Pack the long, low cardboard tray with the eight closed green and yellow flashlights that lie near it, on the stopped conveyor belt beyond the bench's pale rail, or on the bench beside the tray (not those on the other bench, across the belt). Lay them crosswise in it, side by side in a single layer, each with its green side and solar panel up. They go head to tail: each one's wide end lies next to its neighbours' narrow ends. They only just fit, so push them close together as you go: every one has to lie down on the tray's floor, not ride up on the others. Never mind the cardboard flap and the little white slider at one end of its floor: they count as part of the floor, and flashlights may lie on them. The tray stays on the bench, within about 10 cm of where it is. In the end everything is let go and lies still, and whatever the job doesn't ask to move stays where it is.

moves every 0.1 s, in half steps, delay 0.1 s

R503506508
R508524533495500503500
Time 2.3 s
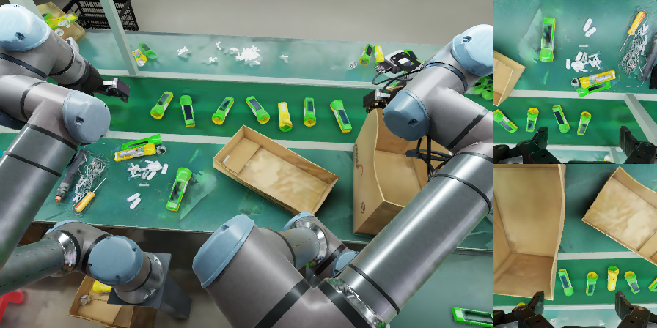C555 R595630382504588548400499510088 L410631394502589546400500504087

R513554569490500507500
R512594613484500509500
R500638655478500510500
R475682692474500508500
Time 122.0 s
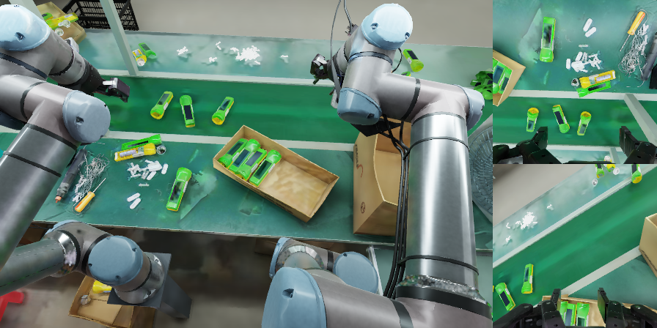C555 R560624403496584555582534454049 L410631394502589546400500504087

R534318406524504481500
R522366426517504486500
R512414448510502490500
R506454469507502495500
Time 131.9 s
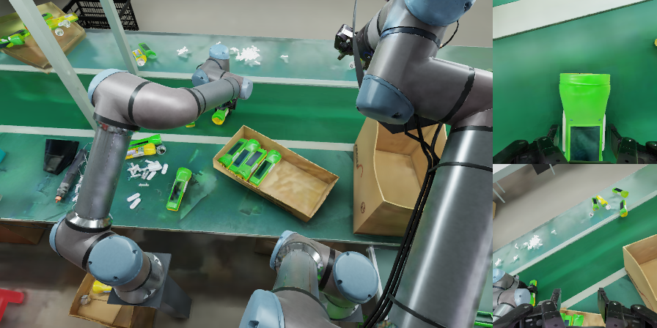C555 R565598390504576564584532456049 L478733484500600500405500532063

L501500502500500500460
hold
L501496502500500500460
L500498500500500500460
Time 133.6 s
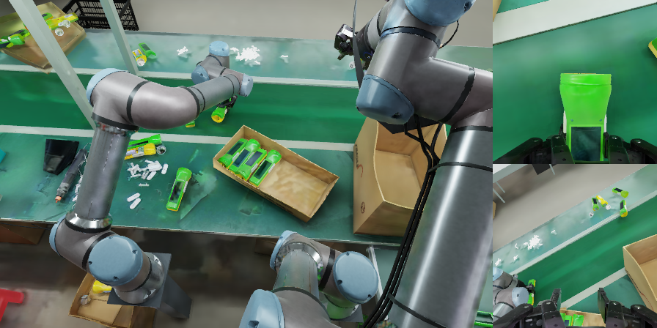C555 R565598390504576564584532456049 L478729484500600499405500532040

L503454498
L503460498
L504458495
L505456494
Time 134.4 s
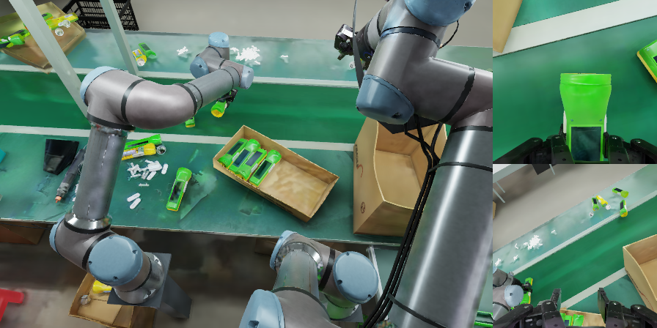C555 R565598390504576564584532456049 L479720483500600499405500532040

L508458490
L509458489
L508462490
L509458489
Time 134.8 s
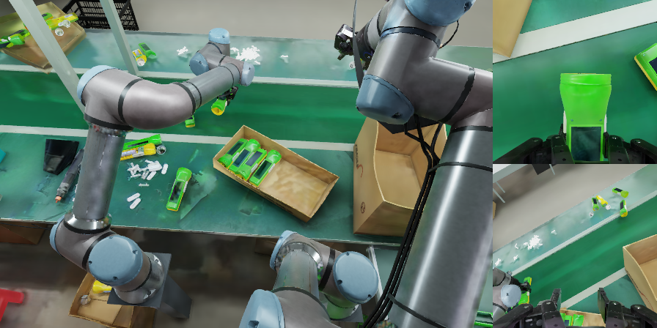C555 R565598390504576564584532456049 L480716482500600499405500532040

L509456489
L508460490
L509458489
L508458487
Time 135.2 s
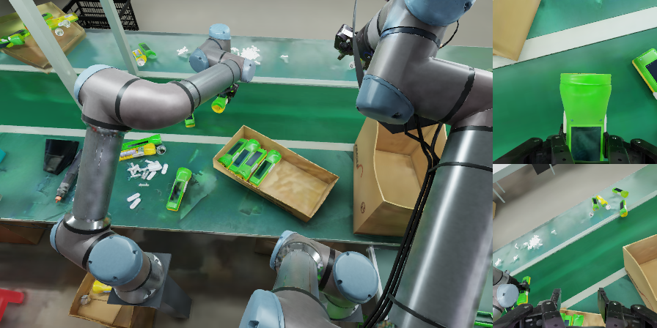C555 R565598390504576564584532456049 L480711481500600499405500532040

L508462490
L506470491
L504480495
L503488498
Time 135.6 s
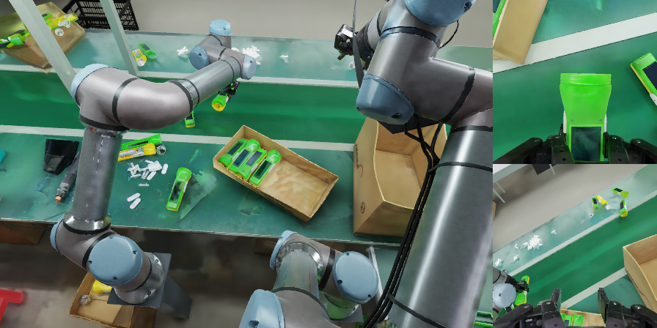C555 R565598390504576564584532456049 L481707479500600499405500532040

L503492498
L502494499
L502496499
hold
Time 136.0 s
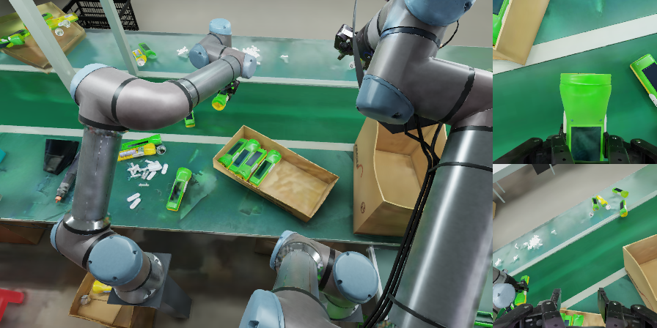C555 R565598390504576564584532456049 L481706479500600499405500532040

hold
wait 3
L515500487500502500490
L557498453499506503490
L616492398500510507490
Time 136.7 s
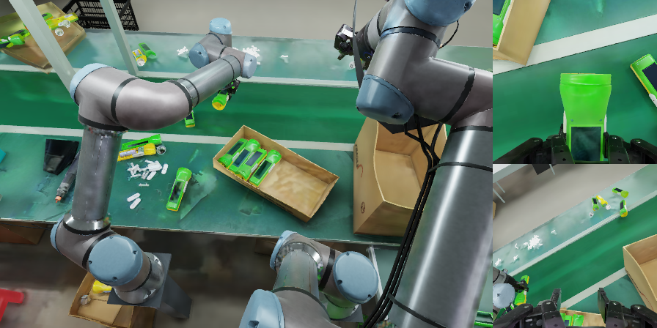C555 R565598390504576564584532456049 L482705479500600500405500532040

L676488330501516512490
L653490348501514512490
L681488294503518515490
L631490341502514511490
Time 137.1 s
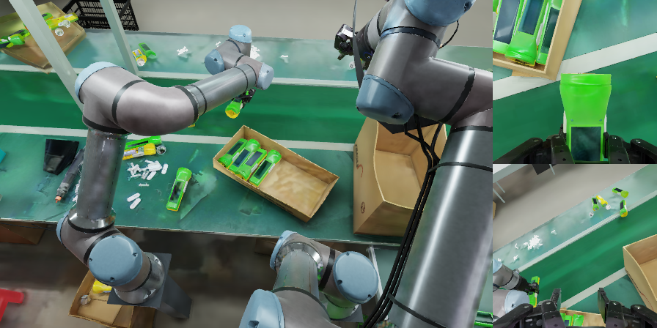C555 R565598390504576564584532456049 L499704463496600500407497537040

L654490287505518514490
L614492334504514509490
L628492278506520513490
L629492236510522515490
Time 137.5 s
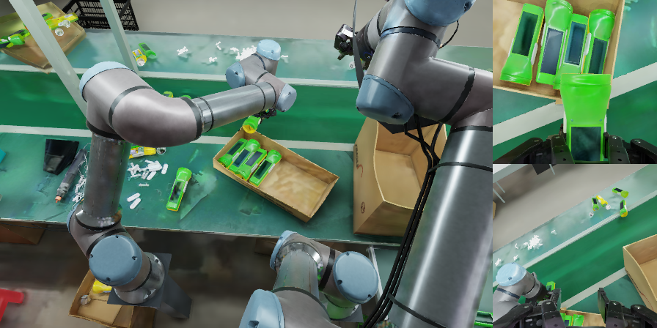C555 R565598390504576564584532456049 L516703441491600501410492543040

L601494280508520512490
L592496257511520512490
L571500261511520512490
L554502273512520511490
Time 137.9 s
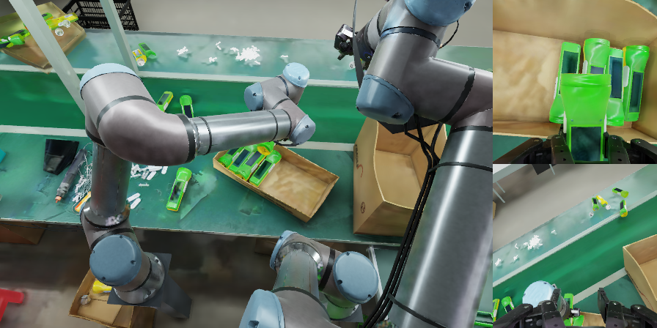C555 R565598390504576564584532456049 L530702413486599506415485550040

L537502314510516508490
L520502374506512505490
L509502426505508504490
L504502463
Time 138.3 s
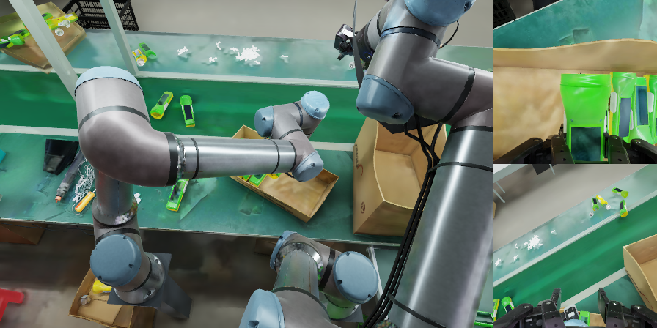C555 R565598390504576564584532456049 L535702390484598511419480556040

L500502483
L500500493
hold
hold
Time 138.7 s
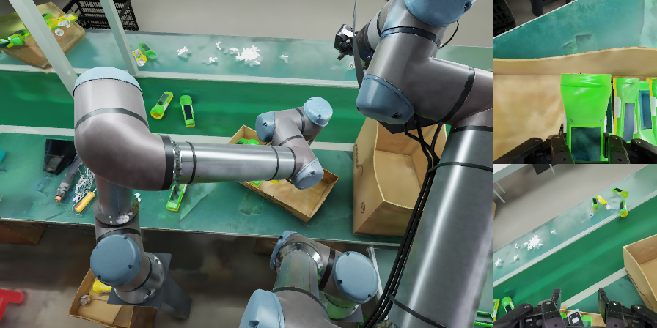C555 R565598390504576564584532456049 L536702386483598512420479557040

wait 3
L497512502
L494524502
L492530503
L491540504
L489544505
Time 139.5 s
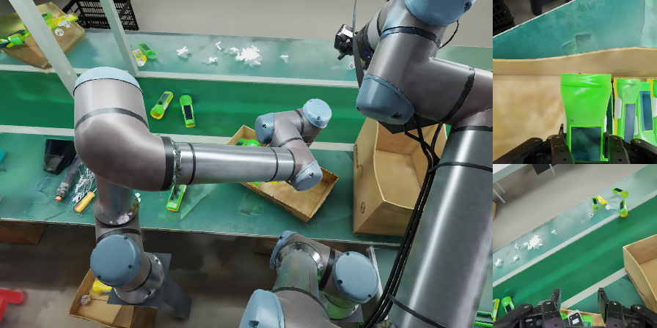C555 R565598390504576564584532456049 L535704386483598512420479557040

L489544505
L489546505
L488546504
L489544502500498500490
